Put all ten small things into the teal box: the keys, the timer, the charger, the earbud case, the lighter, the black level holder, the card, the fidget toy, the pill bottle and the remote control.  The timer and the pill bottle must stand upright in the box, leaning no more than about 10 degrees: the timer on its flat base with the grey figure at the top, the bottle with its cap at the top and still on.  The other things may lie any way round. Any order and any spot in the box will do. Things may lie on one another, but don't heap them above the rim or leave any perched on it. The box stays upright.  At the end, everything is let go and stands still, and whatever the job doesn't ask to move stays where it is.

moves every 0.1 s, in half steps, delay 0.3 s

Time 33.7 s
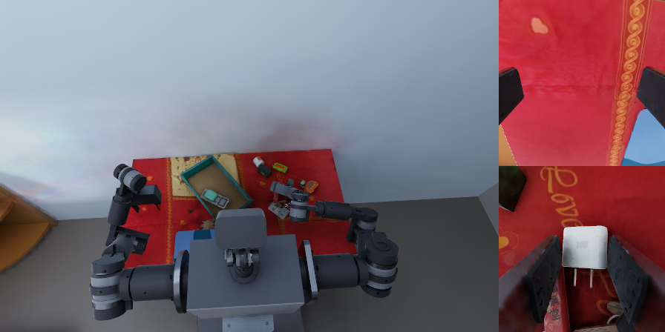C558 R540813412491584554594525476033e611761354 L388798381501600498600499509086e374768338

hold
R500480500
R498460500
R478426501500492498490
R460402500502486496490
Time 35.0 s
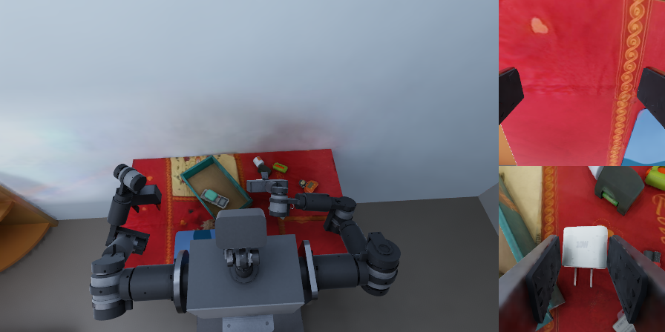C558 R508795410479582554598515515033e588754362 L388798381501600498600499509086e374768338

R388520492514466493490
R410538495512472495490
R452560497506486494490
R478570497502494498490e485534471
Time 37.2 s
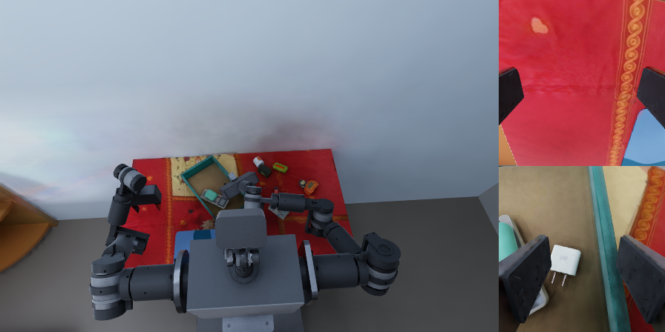C558 R480800417466579551584500555048e570751360 L388798381501600498600499509086e374768338

R591498589490504495500
R580500578490502495500
R571504568492502496500
R542510540
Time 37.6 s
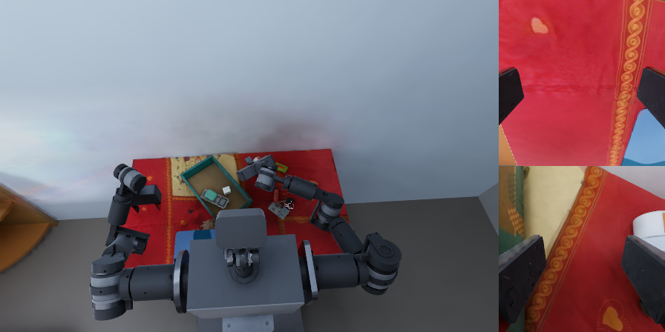C558 R499800435471584546584500554056e577748364 L388798381501600498600499509086e374768338

R519514519
R506510506
R502504502
hold
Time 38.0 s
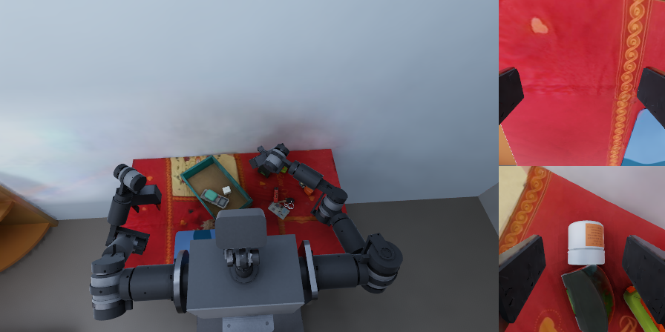C558 R512802448474586543585500553056e579743366 L388798381501600498600499509086e374768338

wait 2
R500514500
R500528500
R500540498
R500546498
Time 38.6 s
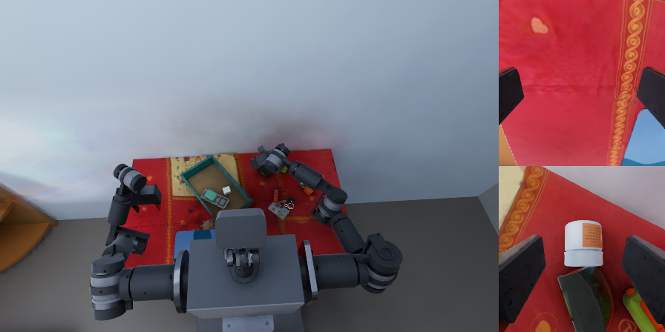C558 R512802448474586543585500553056e579743366 L388798381501600498600499509086e374768338

R500540498
R500530500
R500518500500500500460
R500508500500500500460
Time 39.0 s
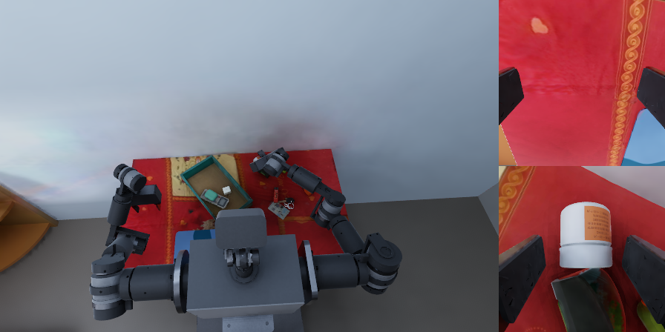C558 R512811448473586543585500553056e578746365 L388798381501600498600499509086e374768338

R500502500500500500461e504492504
R500502500498500500461e504492504
R502502500498500500461
hold
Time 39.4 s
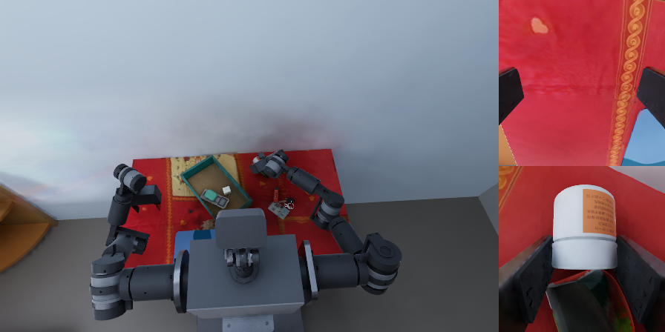C558 R512814448473586543585500553041e577748364 L388798381501600498600499509086e374768338

hold
hold
hold
R500480500
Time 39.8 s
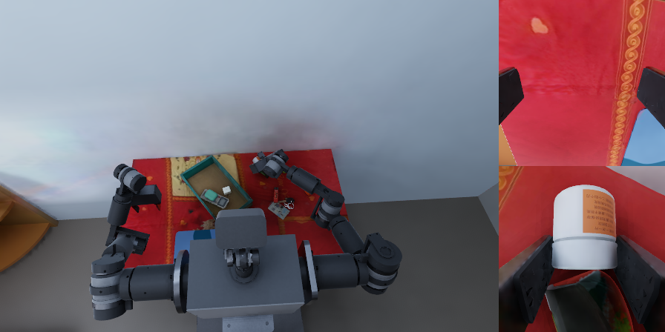C558 R512814448473586543585500553041e577746364 L388798381501600498600499509086e374768338

R500460500
R498428500502502502490
R496404500500504504490
R482412497495518514490
R466432490493534526490
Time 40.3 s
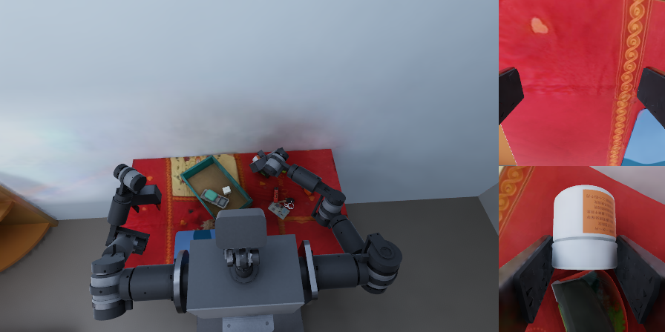C558 R512811448473587542585500553041e578745365 L388798381501600498600499509086e374768338

R445466481486548539490
R435490479481560547490
R429500476477562551490
R427500476475562553490e469544474
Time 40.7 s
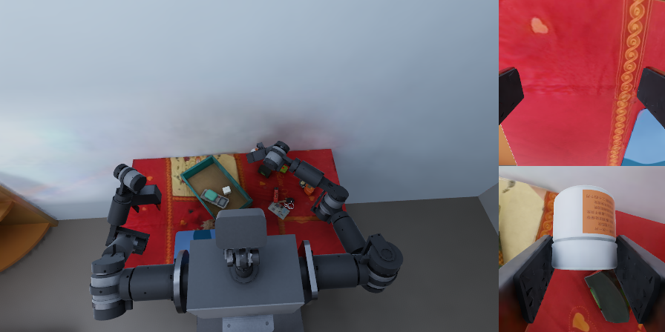C558 R507793446469585543593516534041e579741367 L388798381501600498600499509086e374768338

R427500474473560553490e467544472
R425500472471558555490
R427500474469556554490
R427500474467556554490
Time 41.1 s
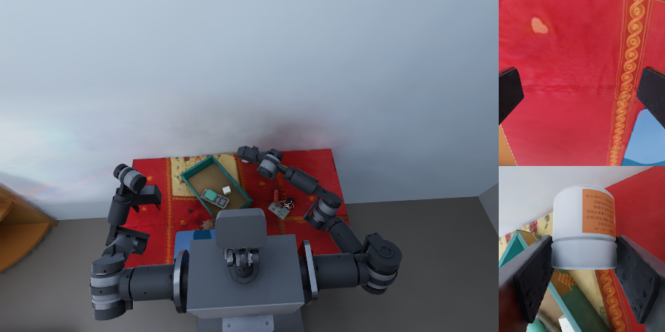C558 R492792441459579546583553484041e574748363 L388798381501600498600499509086e374768338

R425498474465554556490
R427498474465552556490e475520475
R427500474461550556490e483510485
R429500476459548556490
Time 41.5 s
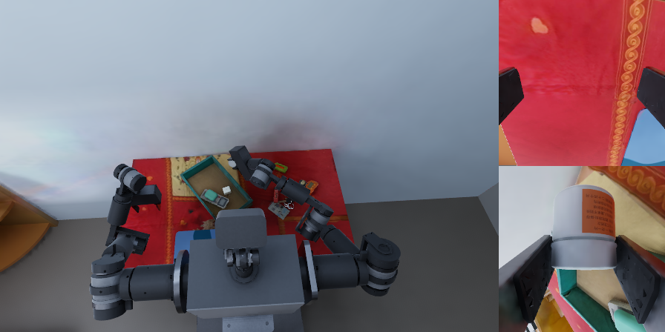C558 R477792436448571548539570440041e567755357 L388798381501600498600499509086e374768338

R429500476457548558490
R429504474457544556490
R433528476459540552490
R437550479459536550490
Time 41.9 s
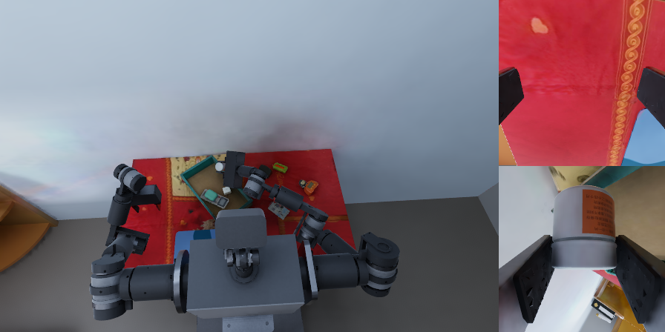C558 R463791431440562550488555417041e563758353 L388798381501600498600499509086e374768338

R455564484472524537490
R472570491483514521490
R486550495493506510490
R496522502
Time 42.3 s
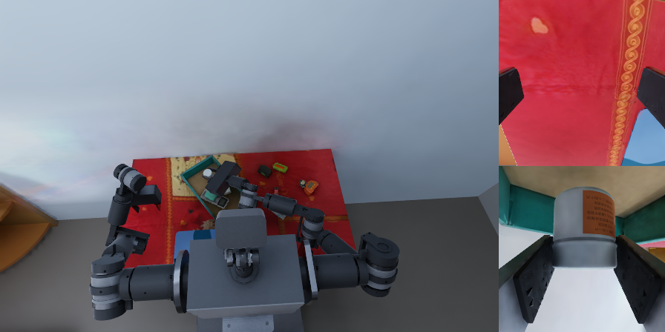C558 R449797426432553552445511417041e560756352 L388798381501600498600499509086e374768338

R500508502500498500514
R500502502500500500513
R502500502500500500508
hold
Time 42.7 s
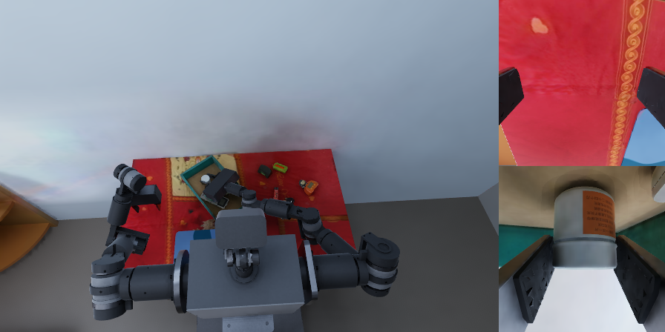C558 R445808424430550552440499420042e556754351 L388798381501600498600499509086e374768338

hold
hold
hold
hold
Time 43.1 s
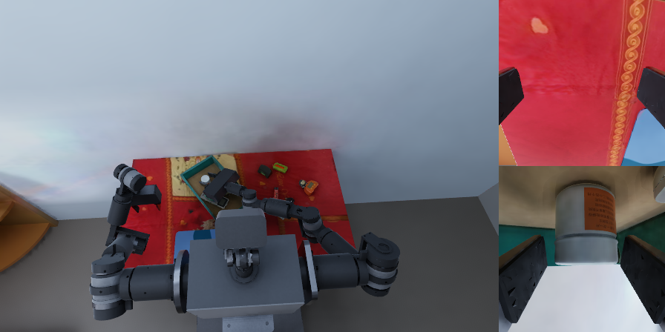C558 R445808425430550551440499420054e556753352 L388798381501600498600499509086e374768338

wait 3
R500480500
R500462502
R504454502
R508454500500502498500
R538474500497502490500
R566492499493500482500
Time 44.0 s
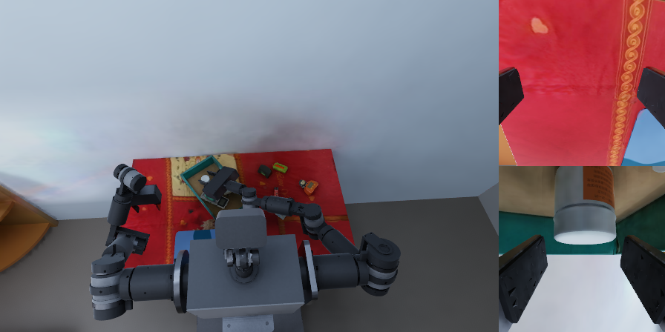C558 R445803424430550551441499420054e559751355 L388798381501600498600499509086e374768338

R602500501489502473500
R620502496486500467500e573488528
R632502499484500465500e567502516
R631506491480502467500
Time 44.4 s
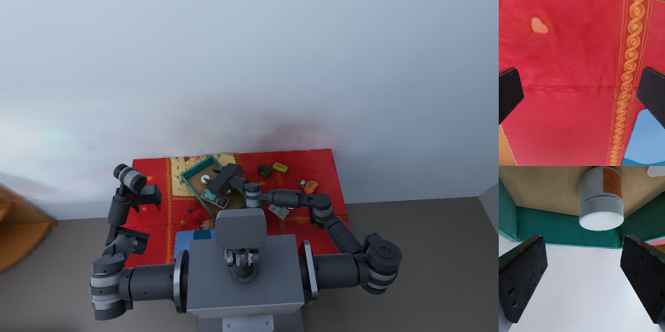C558 R455798424436558549441502420054e568745362 L388798381501600498600499509086e374768338

R631500493484502465500
R631498493486502465500e540496506
R631500493484500465500e532508502
R629502491482500465500
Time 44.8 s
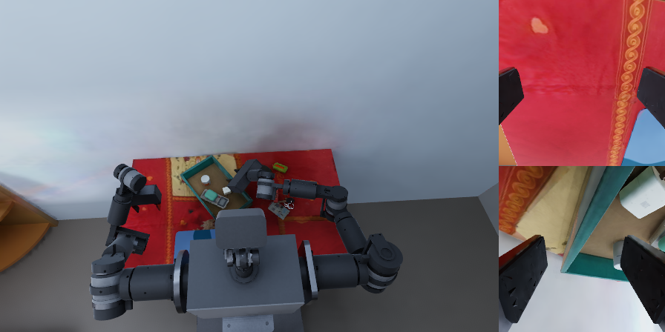C558 R482799423454578541442509419054e581741367 L388798381501600498600499509086e374768338

R629502491482500467500
R631500493484500467500
R631500491484500465500
R629500491482500465500e506508498
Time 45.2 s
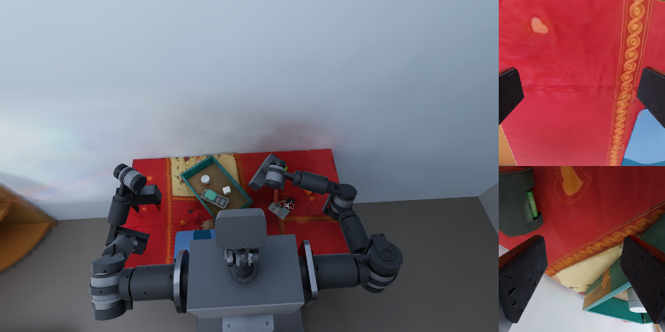C558 R510799421476592531446514417054e588740368 L388798381501600498600499509086e374768338

R629500491482500467500
R627500491482500467500
R612500494486498469500
R596502493487500475500
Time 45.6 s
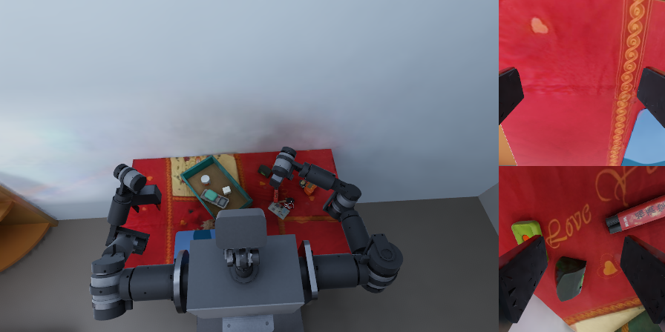C558 R535799420498598520450517415054e591740368 L388798381501600498600499509086e374768338

R560506495491500485500e496518494
R530510498496500492500e488526491
R508510498
hold
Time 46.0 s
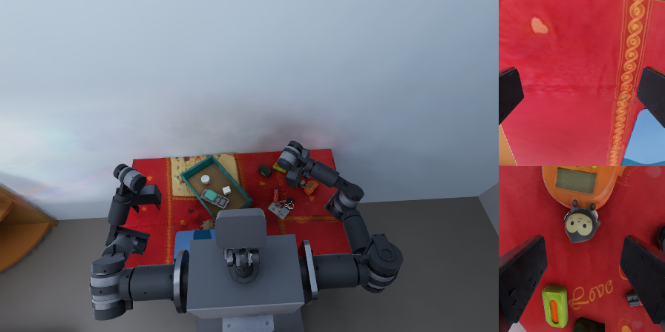C558 R560800418521597509455517412054e593741368 L388798381501600498600499509086e374768338

hold
hold
R500514500500502500500
R500528502
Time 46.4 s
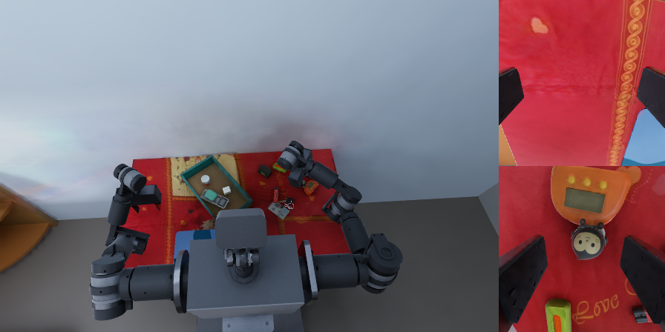C558 R562801418523597508455518412054e592744367 L388798381501600498600499509086e374768338

R500540502500504500500
R500546502e485534485
R500538500e483534485
R498532498
R500518500500500500460
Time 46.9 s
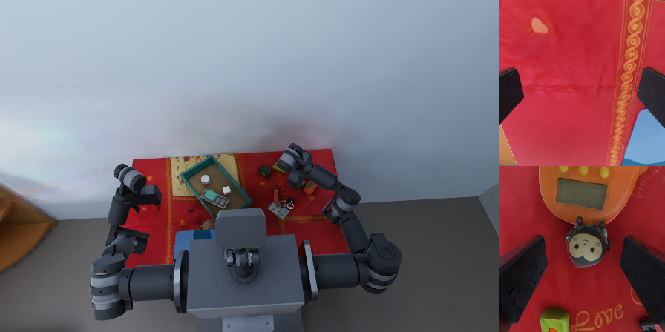C558 R563807418523597507454518413054e591746366 L388798381501600498600499509086e374768338

R500508500498500500460
R500502500500500500465
R500500500500500500465e496508496
R500502500500500500465
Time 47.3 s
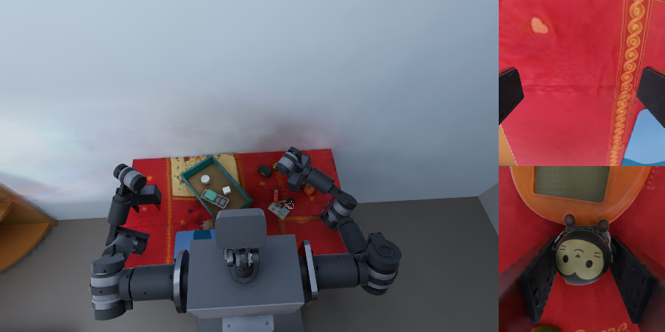C558 R562813418523597507453517413036e590751364 L388798381501600498600499509086e374768338

hold
hold
hold
hold
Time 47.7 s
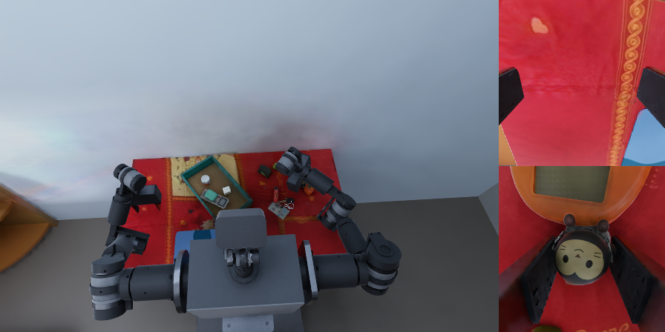C558 R563813418523597507453518413036e589751364 L388798381501600498600499509086e374768338

R498480500
R494460500500500502490
R468428500507500512490
R440404501513498521490
R408400501518494533490e484496503
R384404502522492541490e474508497
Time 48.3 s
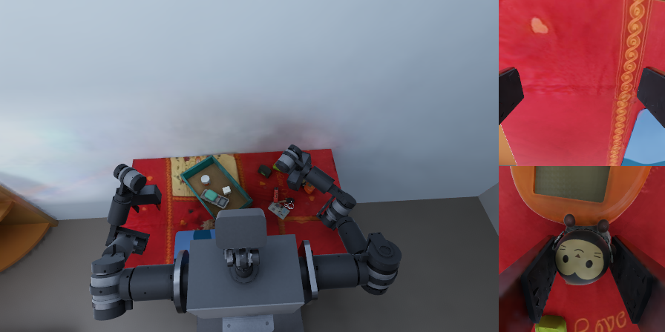C558 R562809418523597507453517413036e589750365 L388798381501600498600499509086e374768338

R372444499524492543490
R370478499526492543490
R370496497526494543490
R370498497526494543490
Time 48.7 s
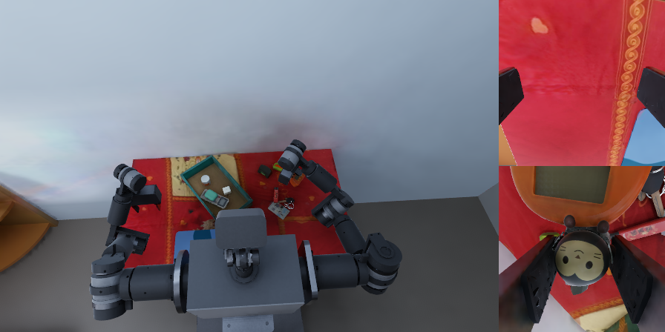C558 R540788418496597522452517414036e586750365 L388798381501600498600499509086e374768338

R370500497526492543490
R370500497528492544490
R370500497528494544490
R370500497526494543490
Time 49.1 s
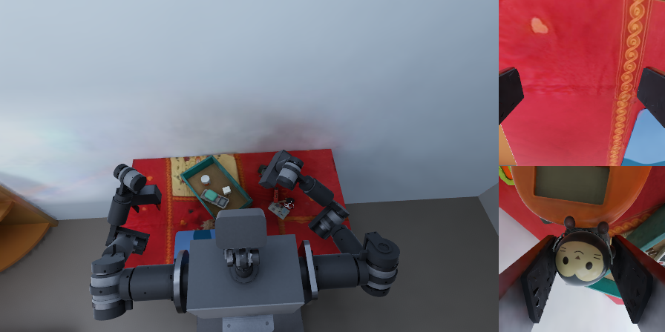C558 R512785418464585539451518415036e584761357 L388798381501600498600499509086e374768338

R370498495528494544490e489542447
R370498495528494544490e483534449
R384502496526494537490
R394502494524494533490
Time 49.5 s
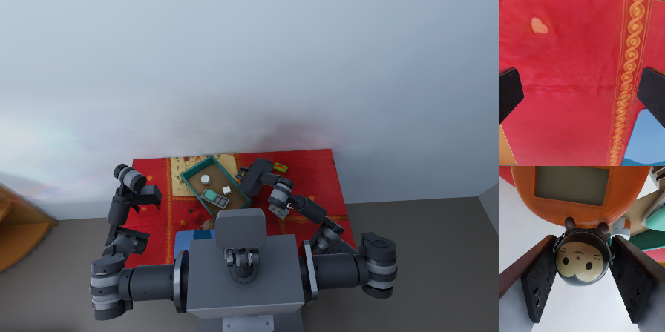C558 R484784418438558552448519417036e580773345 L388798381501600498600499509086e374768338

R428524494517496523490
R460546494507498512490
R486564497e487508477
R494568498e491506481
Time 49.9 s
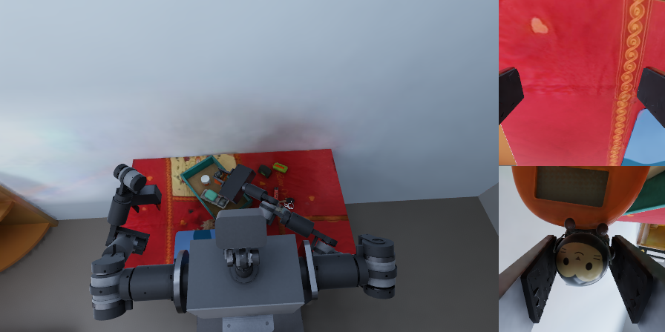C558 R461785418424530558446521418036e573779334 L388798381501600498600499509086e374768338

R498548500
R498526498
R498508500502500502516
R500504500500500500516
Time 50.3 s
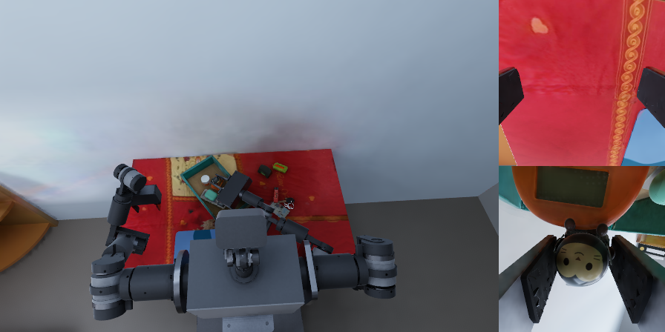C558 R458798418423526558446520419036e569781329 L388798381501600498600499509086e374768338

R500500498500500500511e506500506
hold
hold
hold
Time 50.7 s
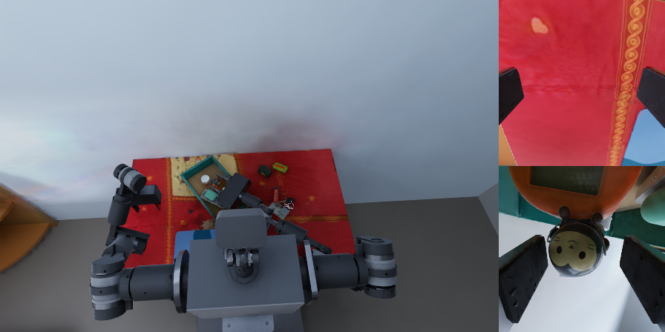C558 R457800417423525558445520419053e568781327 L388798381501600498600499509086e374768338

hold
hold
hold
hold
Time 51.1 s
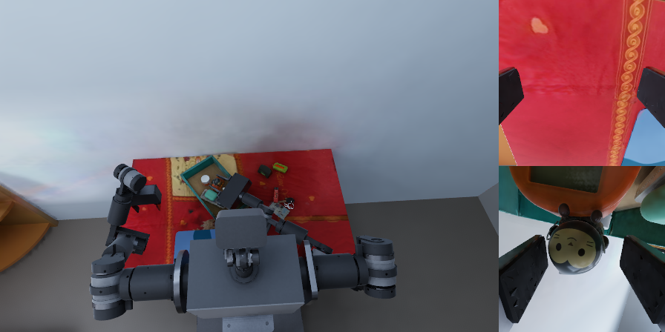C558 R458800417423525558446521419053e569781328 L388798381501600498600499509086e374768338

R500478500
R500458500
R502442502
R502432502
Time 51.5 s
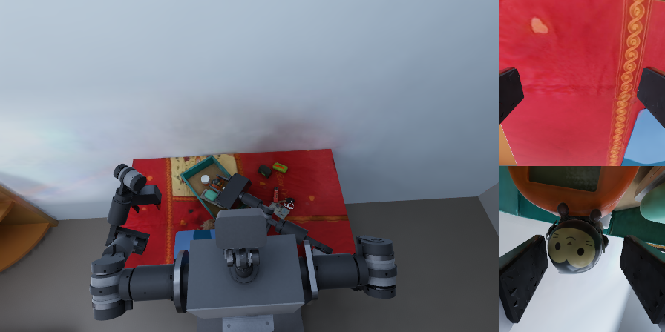C558 R457800417423525558445520419053e569781328 L388798381501600498600499509086e374768338

R520458507505498482500
R539492514510498466500e548464573
R573504528515494441507e563432603
R596504535522490421507
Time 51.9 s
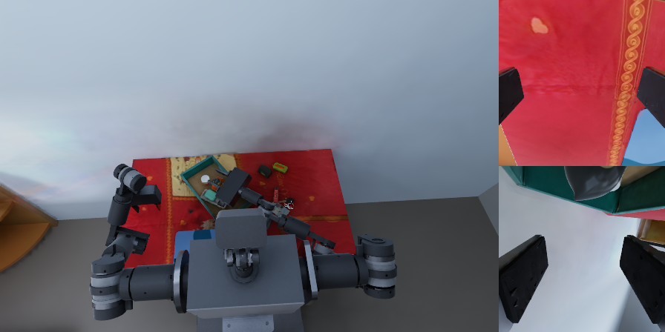C558 R458788417423526558446522419053e574777336 L388798381501600498600499509086e374768338

R608502542521484413508
R610502540517480409506
R612496542513474411508
R610496540507472410506e468420532
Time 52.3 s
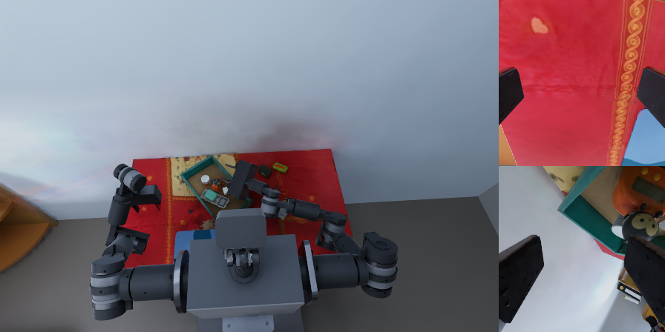C558 R474789423438553558470553421061e583763354 L388798381501600498600499509086e374768338

R612498540501470412508e445452511
R602504531495466414506
R593528531492468425506
R577556522489472437500
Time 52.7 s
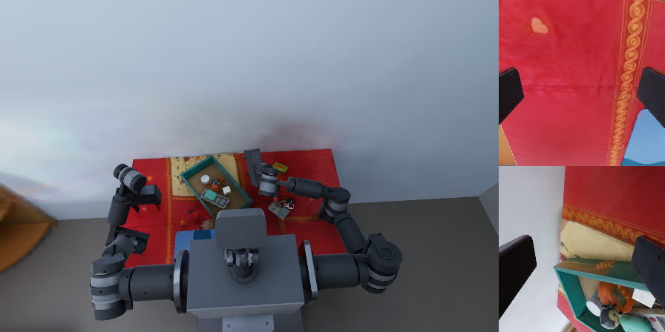C558 R498789432474579555529561426072e581743366 L388798381501600498600499509086e374768338

R551552515494484460500
R522536507497494482500
R508518502498496494500
R502506500
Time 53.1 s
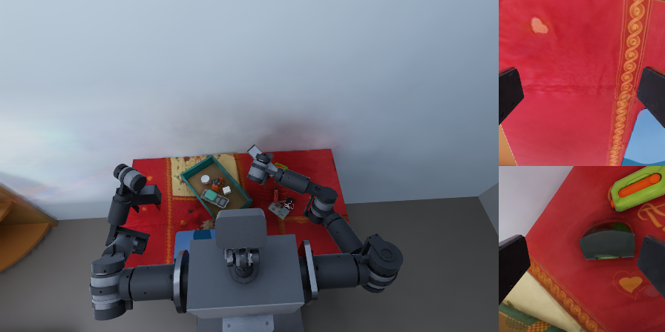C558 R516795438504587548568533435080e569739365 L388798381501600498600499509086e374768338

hold
hold
hold
R502514500
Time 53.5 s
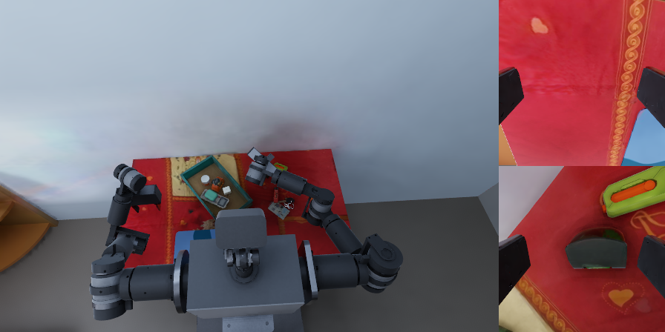C558 R519800438509588547572526436080e566740364 L388798381501600498600499509086e374768338

R502528500500498500500
R502540500500496498500
R504546500
R502540498
R500530498
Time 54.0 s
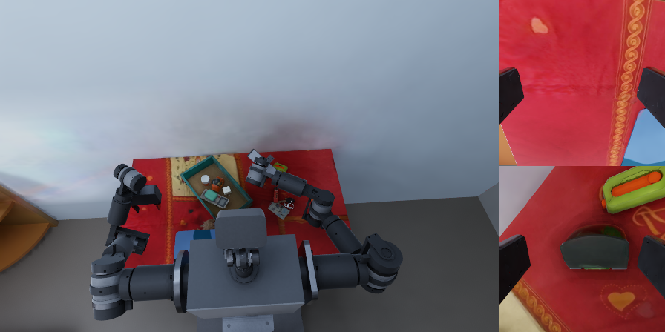C558 R518803438509588547573527437080e567741363 L388798381501600498600499509086e374768338

R502518500500498500460
R502508500500498500460
R502502500500500500460
R500502500500500500460
